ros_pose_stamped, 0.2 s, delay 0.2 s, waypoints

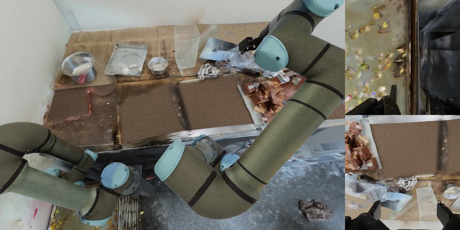R 369 -335 848, 47 -1 -88, 1 100 -1, 88. L 13 599 142, -5 -4 -100, 100 5 -5, 40. Camera -133 1 1321, 46 -1 -89, -6 -100 -2
right_pose: {position: {x: 0.3687, y: -0.3353, z: 0.8478}, orientation: {x: 0.004, y: 0.970, z: -0.005, w: 0.244}}
right_gripper: {position: 0.0876}
left_pose: {position: {x: 0.0126, y: 0.5991, z: 0.1416}, orientation: {x: -0.687, y: -0.726, z: 0.030, w: 0.006}}
left_gripper: {position: 0.0403}

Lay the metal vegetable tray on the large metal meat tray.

right_pose: {position: {x: 0.3686, y: -0.3353, z: 0.8474}, orientation: {x: 0.004, y: 0.970, z: -0.005, w: 0.244}}
left_pose: {position: {x: 0.0132, y: 0.6001, z: 0.1734}, orientation: {x: -0.688, y: -0.726, z: 0.029, w: 0.006}}
left_gripper: {position: 0.0396}
